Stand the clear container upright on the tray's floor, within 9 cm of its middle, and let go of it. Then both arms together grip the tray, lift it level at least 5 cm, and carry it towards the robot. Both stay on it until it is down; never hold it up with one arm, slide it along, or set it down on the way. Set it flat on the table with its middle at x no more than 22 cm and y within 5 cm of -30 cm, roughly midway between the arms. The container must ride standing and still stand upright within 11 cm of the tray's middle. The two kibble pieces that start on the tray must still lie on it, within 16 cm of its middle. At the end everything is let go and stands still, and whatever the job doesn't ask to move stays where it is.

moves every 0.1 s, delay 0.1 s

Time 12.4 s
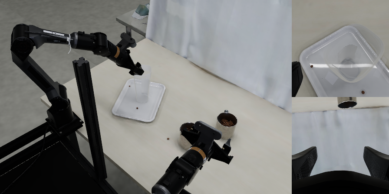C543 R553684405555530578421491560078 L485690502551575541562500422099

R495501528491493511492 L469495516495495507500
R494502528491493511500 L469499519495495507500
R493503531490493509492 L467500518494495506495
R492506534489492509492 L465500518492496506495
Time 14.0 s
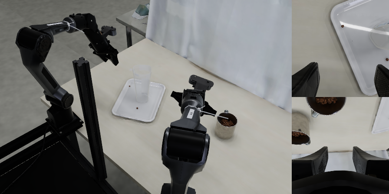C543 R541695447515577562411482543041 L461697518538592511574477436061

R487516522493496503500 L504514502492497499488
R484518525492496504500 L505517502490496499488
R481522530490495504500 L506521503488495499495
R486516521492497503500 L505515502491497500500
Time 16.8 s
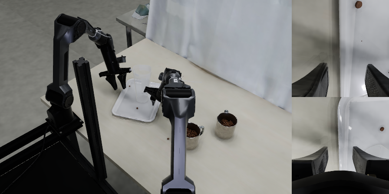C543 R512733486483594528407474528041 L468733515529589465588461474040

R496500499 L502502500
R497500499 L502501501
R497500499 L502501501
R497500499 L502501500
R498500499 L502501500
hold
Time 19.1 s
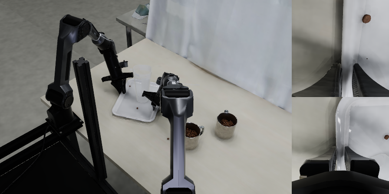C543 R510740487481594527407474527013 L471740515530589466589461476012

R499506499500500499488 L499504497500501500489
R499506499500500499488 L499504497499501500489
R499506499 L499504497
R500505499 L499504496
R499505499 L499504497
R499505499 L499504497
R499505499 L499504497
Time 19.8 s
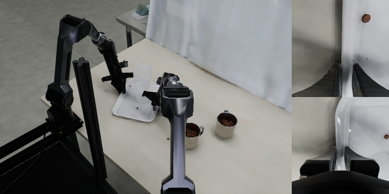C543 R510740487481594527407474527013 L471740515530589466589461475012

R499505499 L499504497
R499505499 L499504497
R499505499 L499504497
R500498500 L499497498
R500491500 L500490500
R500479499 L500479501
R500467499 L500467500
R501456498 L500456498
R502450497 L500451496
R503456489 L501457489
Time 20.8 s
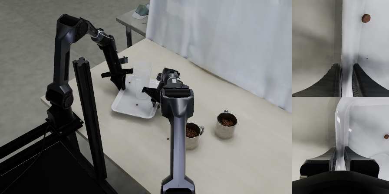C543 R510732486481594526408473528013 L471732515529589466589461475012

R503463481 L501463482
R504473470 L503473471
R504481461 L503480462
R505487462500499499490 L503486462
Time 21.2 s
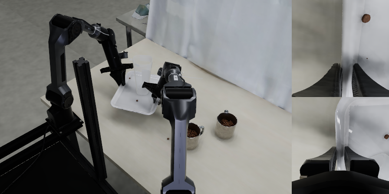C543 R510723480481595526408473529013 L471723508529589465588461474012

R506491462 L504490462
R507493462 L505493462
R507495463 L505494464501499500490
R507495463502499498490 L505494463
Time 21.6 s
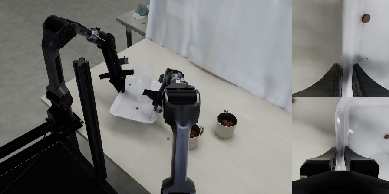C543 R511721466480595525408473530013 L472721495528589464589462474012

R507495461502499498490 L505495462
R507495463502499498490 L505495464501499499490
R507496463503499498490 L505496463
R507496462503499498490 L505496462
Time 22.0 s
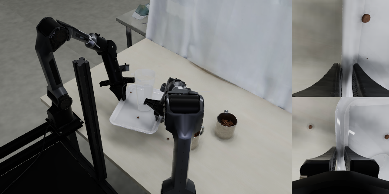C543 R512721452481595525409473531013 L473721482527589464589462473012

R506496464503498499490 L505496464
R506497463502498499490 L505497463500499499490
R506499462502498498490 L505499462
R506500464503498498490 L505500464
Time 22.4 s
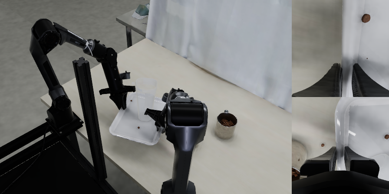C543 R512721439481595525409473532013 L475721468526590464588463472012

R507506469503498498490 L505506468
R506512472503497498490 L504512471
R506521482503497498490 L503521480
R505526490503498498490 L503527489
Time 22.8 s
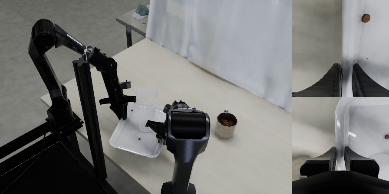C543 R513725427481595525409473532013 L475724457526590464588463472012

R505520496503498498490 L503521496
R504518500502498498490 L503519500
R504516502502498498490 L502517501
R504516502502498498490 L502517501
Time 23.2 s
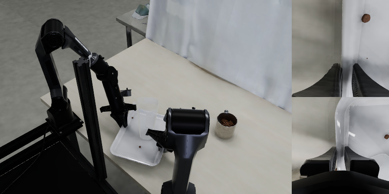C543 R514731425481595526409473532013 L476731455527590464588462472012

R503514502502498498490 L502515501
R503512502502498498490 L502512501
R503509502502498499490 L501510501
R503508502 L501508501
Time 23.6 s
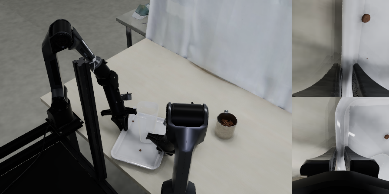C543 R514737425481595526409473532013 L476737455527590465588462471012

R503507501 L501508501
R503507501 L502508501
R503506501 L502506501
R502503500 L501504501
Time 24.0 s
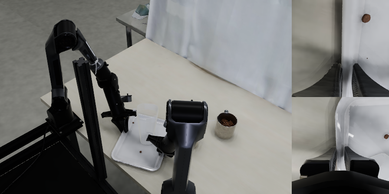C543 R514740425481594528409473531013 L476740455528589465588461471012

R503503500 L501503501
R503503501 L501503500
R502503500 L501503500
R502503500 L501503500
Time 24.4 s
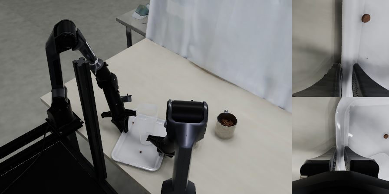C543 R514740425480594528409472531013 L476740455528589465587461471012

R503503500 L501503500
R503503500 L501503500
R503503500 L501503499
R502502500500498498514 L501501500499499501514
R503501500500498498506 L501500500499499501507
R503498500500499498517 L500497500499499501518
R504495499499500498512 L497495500500500502512
R506486498499501499513 L493487502501501502512
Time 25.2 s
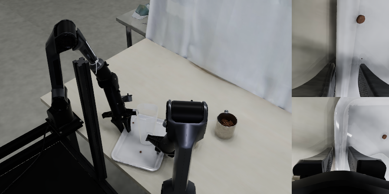C543 R514739426481594528408473529028 L477739455530589465588460475028

R507478497499500500507 L490480503501502501507
R508466498 L488468503
R510459497 L486461503
R510461497 L486463503
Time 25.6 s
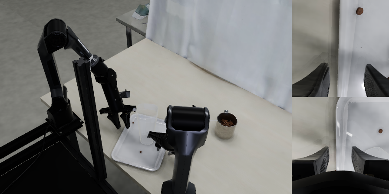C543 R516732425482594528408474528037 L475732456529589466588462474038

R510466496 L488467504
R507479497 L492479503
R505488498 L496488502
R504494499 L498493502
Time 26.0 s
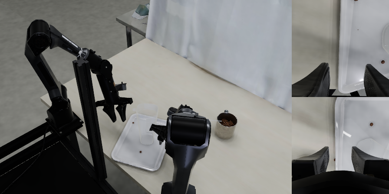C543 R517723424481594527408473528037 L471724456528589465589462474038

R504495500 L500494502
R504495500 L500495502
R504495500 L500495502
R503496501 L500496501
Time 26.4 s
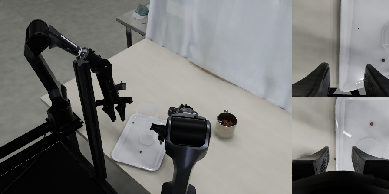C543 R518723425481594527408473528037 L471723457528589465588462473038

R502498500 L500498501
hold
hold
hold
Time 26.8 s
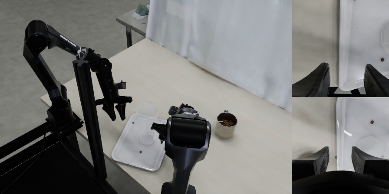C543 R518722425481594528408473529037 L471723457528589465588462472038

hold
hold
hold
hold
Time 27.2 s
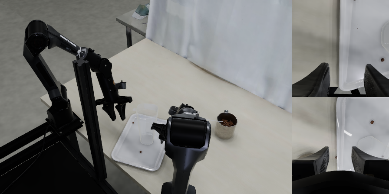C543 R518722425481594528408473529037 L471723457528589465588462472038

hold
hold
hold
hold
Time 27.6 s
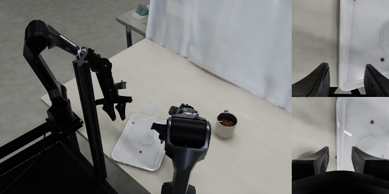C543 R518722425481594528408473529037 L471723457528589465588462472038

hold
hold
hold
hold
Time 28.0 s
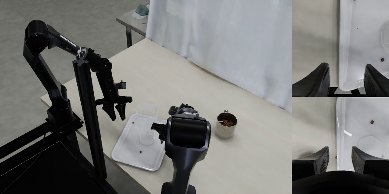C543 R518722425481594528408473529037 L471723457528589465588462472038

done
